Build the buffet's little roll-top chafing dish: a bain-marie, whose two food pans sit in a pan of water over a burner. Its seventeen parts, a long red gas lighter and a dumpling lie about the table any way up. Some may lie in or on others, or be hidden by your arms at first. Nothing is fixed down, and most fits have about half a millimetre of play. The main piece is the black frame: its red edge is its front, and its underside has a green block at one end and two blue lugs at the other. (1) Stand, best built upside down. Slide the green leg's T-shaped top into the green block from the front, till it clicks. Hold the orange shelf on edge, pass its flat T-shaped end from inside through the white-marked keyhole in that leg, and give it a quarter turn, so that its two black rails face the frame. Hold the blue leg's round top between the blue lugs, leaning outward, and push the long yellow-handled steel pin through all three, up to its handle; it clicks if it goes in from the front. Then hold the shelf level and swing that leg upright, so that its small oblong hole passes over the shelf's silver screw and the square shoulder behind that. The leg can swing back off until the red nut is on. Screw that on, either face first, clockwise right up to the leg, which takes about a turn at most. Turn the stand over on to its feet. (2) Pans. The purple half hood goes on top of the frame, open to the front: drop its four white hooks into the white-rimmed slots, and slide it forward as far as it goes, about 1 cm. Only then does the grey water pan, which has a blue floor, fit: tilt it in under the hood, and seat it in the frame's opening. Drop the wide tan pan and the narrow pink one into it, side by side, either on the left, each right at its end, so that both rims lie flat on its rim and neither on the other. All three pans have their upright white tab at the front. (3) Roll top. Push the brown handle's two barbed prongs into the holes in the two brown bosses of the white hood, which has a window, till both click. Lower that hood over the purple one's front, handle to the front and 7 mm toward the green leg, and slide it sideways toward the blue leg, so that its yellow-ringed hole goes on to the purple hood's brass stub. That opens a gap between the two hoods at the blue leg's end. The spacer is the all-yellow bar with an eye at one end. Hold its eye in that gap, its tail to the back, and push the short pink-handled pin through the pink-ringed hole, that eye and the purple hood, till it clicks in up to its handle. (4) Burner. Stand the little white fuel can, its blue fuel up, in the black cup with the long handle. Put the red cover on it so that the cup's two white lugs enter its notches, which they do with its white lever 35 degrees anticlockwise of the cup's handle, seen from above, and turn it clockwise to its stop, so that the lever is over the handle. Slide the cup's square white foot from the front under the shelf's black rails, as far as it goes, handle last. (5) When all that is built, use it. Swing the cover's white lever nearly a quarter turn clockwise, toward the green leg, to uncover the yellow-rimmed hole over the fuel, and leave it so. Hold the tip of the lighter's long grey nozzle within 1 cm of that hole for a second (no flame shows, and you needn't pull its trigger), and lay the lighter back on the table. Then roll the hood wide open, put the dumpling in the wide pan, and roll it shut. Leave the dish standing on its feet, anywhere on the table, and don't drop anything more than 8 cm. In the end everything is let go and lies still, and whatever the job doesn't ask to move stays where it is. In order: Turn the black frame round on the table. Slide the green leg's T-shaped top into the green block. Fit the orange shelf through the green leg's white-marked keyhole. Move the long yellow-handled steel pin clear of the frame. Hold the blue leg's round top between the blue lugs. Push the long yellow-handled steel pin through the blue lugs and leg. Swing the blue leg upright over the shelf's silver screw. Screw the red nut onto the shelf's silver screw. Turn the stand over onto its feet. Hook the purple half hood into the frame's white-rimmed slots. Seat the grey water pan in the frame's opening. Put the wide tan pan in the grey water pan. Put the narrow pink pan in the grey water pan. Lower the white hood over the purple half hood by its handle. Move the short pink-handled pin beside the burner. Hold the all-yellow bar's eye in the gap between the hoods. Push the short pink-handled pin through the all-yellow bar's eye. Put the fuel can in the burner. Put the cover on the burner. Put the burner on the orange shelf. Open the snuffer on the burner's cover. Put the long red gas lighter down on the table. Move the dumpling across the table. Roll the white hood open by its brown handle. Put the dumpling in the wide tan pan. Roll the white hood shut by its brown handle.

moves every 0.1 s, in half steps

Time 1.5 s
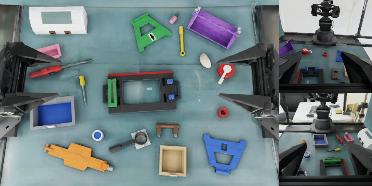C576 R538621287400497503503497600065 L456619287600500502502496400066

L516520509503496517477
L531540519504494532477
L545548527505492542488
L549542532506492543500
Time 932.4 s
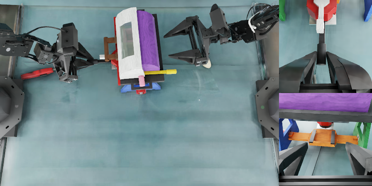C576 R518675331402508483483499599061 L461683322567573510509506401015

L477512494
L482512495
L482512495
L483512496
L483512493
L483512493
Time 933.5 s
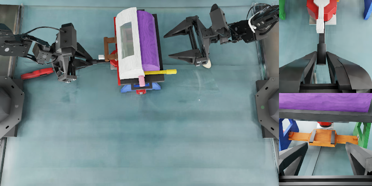C576 R518675331402508483483499599061 L460683322567574510509506401015

L485512494
L485512494
L485512494
L488498496498500496490
L491484499499502492490
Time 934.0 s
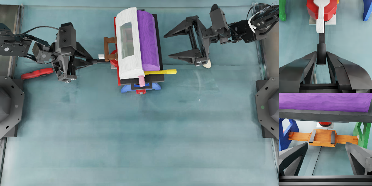C576 R518675331402508483483499599061 L461682323569572510509506401015

L490488500497500493490
L488502496
L486510492
L486510492
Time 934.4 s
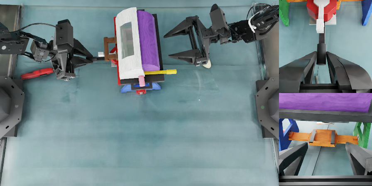C576 R518675331402508483483499599061 L461680323571570510509505401015

L485510494
L485512494
L485512494
L485512494
L485512494
L485512494
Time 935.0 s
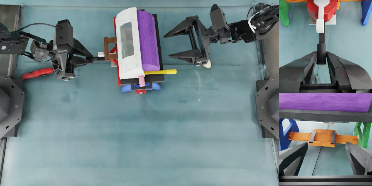C576 R518675331402508483483499599061 L461680323571570510508505400015

L485512494
L488510496
L494506498
L497504498
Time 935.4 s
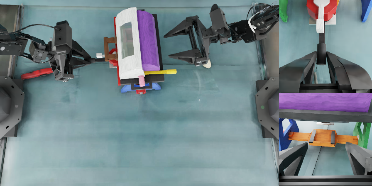C576 R518675331402508483483499599061 L459681322570571510509505401015

hold
hold
L498502499
L498502499
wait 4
L506504499
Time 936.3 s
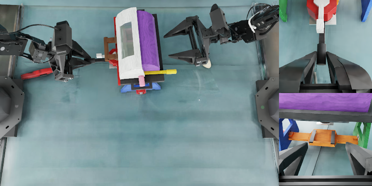C576 R518675331402508483483499599061 L459681322570571510509504401015

L514504500
L513504499
L518502498
L523500502
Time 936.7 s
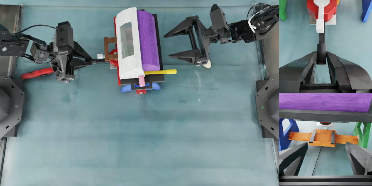C576 R518675331402508483483499599061 L460682322570571510510503401015

L525500503
L520506502
L519508504
L517510504
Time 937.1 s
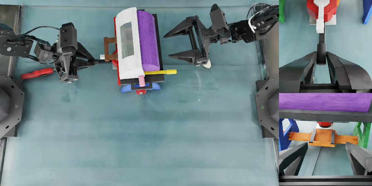C576 R518675331402508483483499599061 L462683322569572510510504401015

L515504503
L513498502
L513494502
L513494502
L513494502
L513494502
L513494502
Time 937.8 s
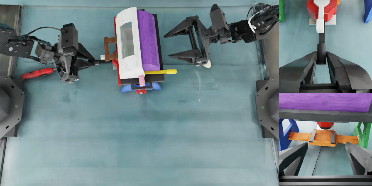C576 R518675331402508483483499599061 L462684322569572510510504401015

L513494502
L512496501
L510496500
L507498500
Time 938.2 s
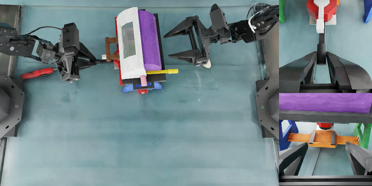C576 R518675331402508483483499599061 L463684323569571510510504401015

L504498501
L504498501
L503498500
L503498500
L503498500
L503498500
L503498500
L503498500
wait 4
L501496498
L497492498
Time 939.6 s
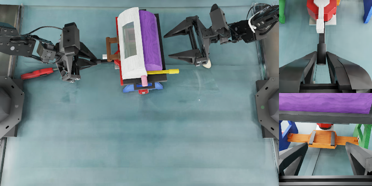C576 R518675331402508483483499599061 L463684323570571510509504401015

L498488496
L498484499
L497488500
L496494502
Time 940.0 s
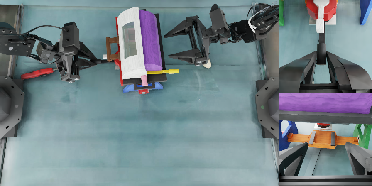C576 R518675331402508483483499599061 L464682322570571508508504400015

L495498504
L495498504
L494498505
L494498505
L494498505
L495498504
L495498504
L495498504
L494498505
L494498505
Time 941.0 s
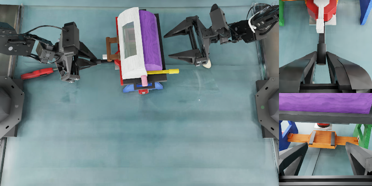C576 R518675331402508483483499599061 L464682322570571509508504400015

L496500502
L496500502
L496500502
L497500505
L498500506
L501500506
L503500507
L503504507
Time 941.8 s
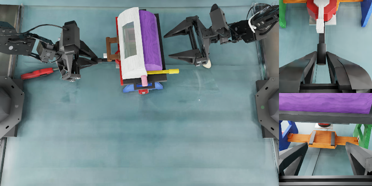C576 R518675331402508483483499599061 L465681323571570509508505400015

L500506507
L498506506
L497504505
L495506504
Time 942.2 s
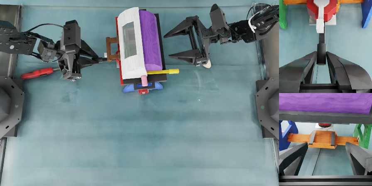C576 R518675331402508483483499599061 L465681323571570509508505400015

L496506502
L495506504
L496506502
L496506502
L495506504
L495506504
L495506504
L496506502
L496506502
L496504502
L496504502
L496506502
L496508502
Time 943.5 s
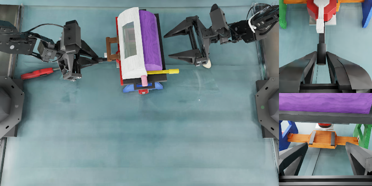C576 R518675331402508483483499599061 L465681323570570509508505400015

L496510499500496500490
L497510500
L495514497
L493518493
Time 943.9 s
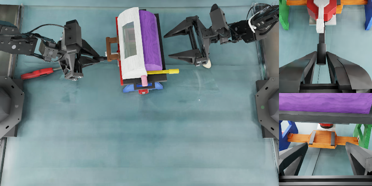C576 R518675331402508483483499599061 L466681324571569511510506401015

L491518491499498502490
L491518491
L488520489
L487518491
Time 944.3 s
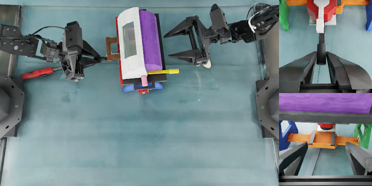C576 R518675331402508483483499599061 L467682324572568512511506401015

L487516491
L487514491
L487512491
L487512491
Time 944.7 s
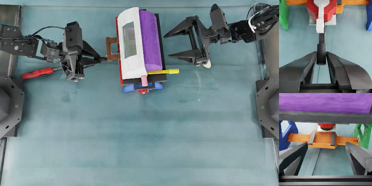C576 R518675331402508483483499599061 L467683324572568512511506401015

L487512491
L487514491
L487512491
L487512491
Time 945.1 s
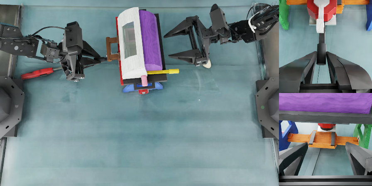C576 R518675331402508483483499599061 L467683324572568512511506401015

L487512491
L487512491
L487512491
L487512491
L485514487
L487514484499498504490
L491510484
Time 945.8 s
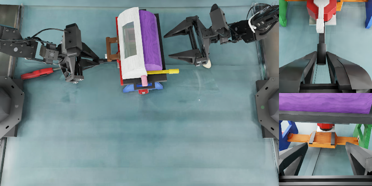C576 R518675331402508483483499599061 L465684323571569513513505401015

L494506491
L497502498499502502490
hold
hold
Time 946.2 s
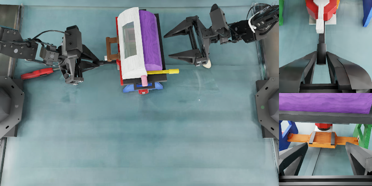C576 R518675331402508483483499599061 L465684322571570511511505401014

hold
L498500503
hold
L498500503
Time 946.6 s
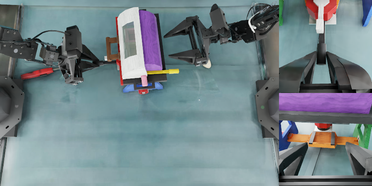C576 R518675331402508483483499599061 L465684322571570511511505401014

L499500504
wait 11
L503500502
L505500503
L508498503
L509498501
L510498500
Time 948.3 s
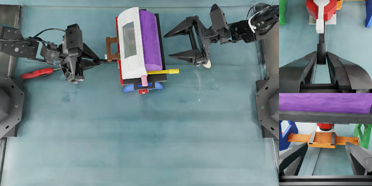C576 R518675331402508483483499599061 L466684323570570512512505401014

L510500497
L511500495
L511498495
L512498494
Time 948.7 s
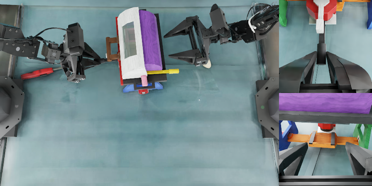C576 R518675331402508483483499599061 L466684324570570513513505401014

L510498492
L509498491
L507500490
L507500490
L507500490
L507500490
L507498490
L507500490
L506498492
L507500490
L507500490
L507498490
L506500492
L507500490503508500490
L506498487503510500490
L508500486503510500490
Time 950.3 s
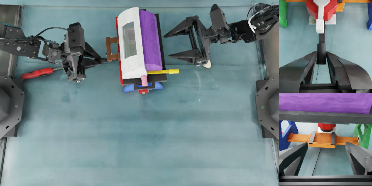C576 R518675331402508483483499599061 L467684324570570513512505401014

L508500486501508498490
L506500485501508498490
L509498484501508498490
L508500481501508498490
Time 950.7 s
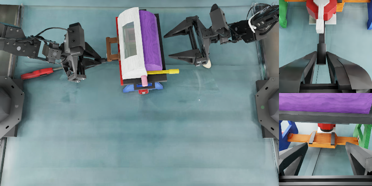C576 R518675331402508483483499599061 L467684324570570512512505401014

L509500480501508498490
L508500481501508498490
L507500480500508500490
L508500481500508500490
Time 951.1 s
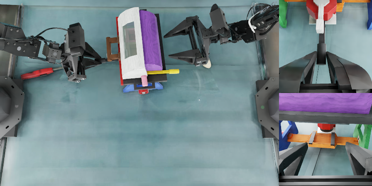C576 R518675331402508483483499599061 L467684324570570512512506401014

L507500480500508500490
L508500481501508498490
L508500481501508498490
L508500481501508498490
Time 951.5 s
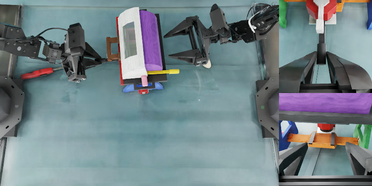C576 R518675331402508483483499599061 L467684324570570512512506401014

L505500482500508500490
L505500482500508500490
L507500483501506498490
L507498483501506498490
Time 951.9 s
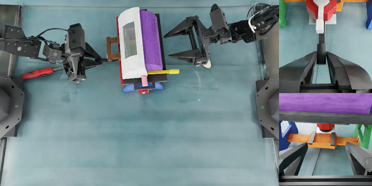C576 R518675331402508483483499599061 L467684323571570512511506401014

L507500483500506500490
L504500483500506500490
L506500485500506500490
L506500485501506498490
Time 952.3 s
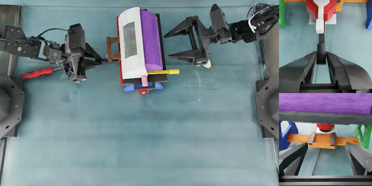C576 R518675331402508483483499599061 L467684323570570512511506401014

L506500485501506498490
L504500483500506500490
L504500483500506500490
L503500485500506500490
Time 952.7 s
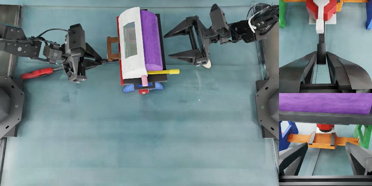C576 R518675331402508483483499599061 L467684323570570512511506401014

L506500485500506500490
L505500486500506500490
L505498486501506498490
L505498486501506498490
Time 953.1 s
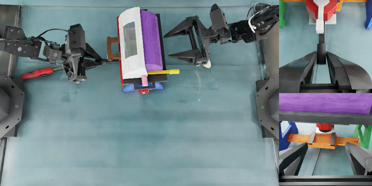C576 R518675331402508483483499599061 L467684323570570512511506401014

L505500486
L504498483498506499490
L504498483498508499490
L504500483498508499490
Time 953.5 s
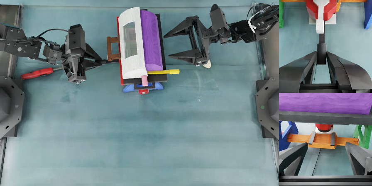C576 R518675331402508483483499599061 L467685323570570511510505401014

L506500485500508500490
L508498486501506498490
L509498487501506498490
L509498487500506500490
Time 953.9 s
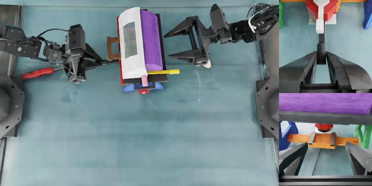C576 R518675331402508483483499599061 L468684322571570511510505401014

L509500487500506500490
L509498487501506498490
L509498487501506498490
L509500487501506498490
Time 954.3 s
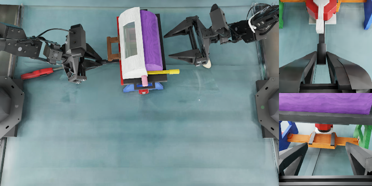C576 R518675331402508483483499599061 L468685323570570511510505401014

L508500486501506498490
L508498486500506500490
L508498486500506500490
L509498487501506498490
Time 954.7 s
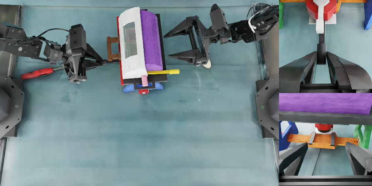C576 R518675331402508483483499599061 L468685323570570511510505401014

L506498487501508498490
L508498486501508498490
L506498487501506498490
L506498487
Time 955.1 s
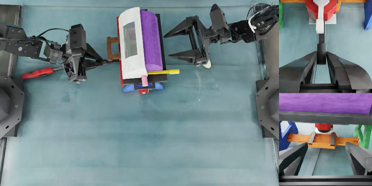C576 R518675331402508483483499599061 L468685323571570511510505401014

L506500487
L506500485
L510500485498506499490
L514500488498506499490
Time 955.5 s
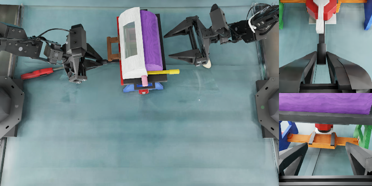C576 R518675331402508483483499599061 L468685323571570510510505401014

L518500488500508497490
L520500489500508497490
L518502488500506497490
L521500488501506498490
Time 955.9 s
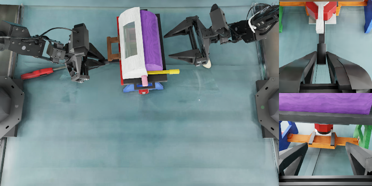C576 R518675331402508483483499599061 L470685323571569510509505401014

L519500487501506498490
L521500488501506498490
L521500488501506498490
L522500486500506497490
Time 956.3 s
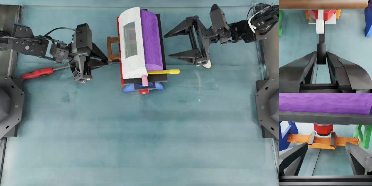C576 R518675331402508483483499599061 L472685323572569510509505400014

L521500488501506498490
L521498488501506498490
L515498486501506498490
L512498486
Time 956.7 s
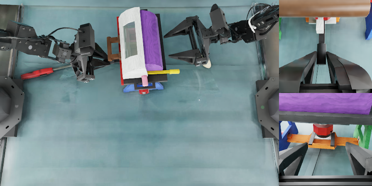C576 R518675331402508483483499599061 L474685323572569509509505400015

L509498487
L509498487
L508498486501506498490
L508498486
L508498486
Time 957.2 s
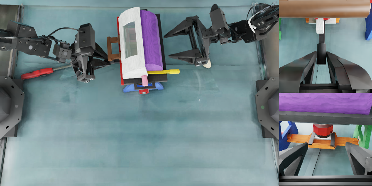C576 R518675331402508483483499599061 L474685323572569510509505400015

L508498486501506498490
L508498486
L508498486501506498490
L508498486501506498490
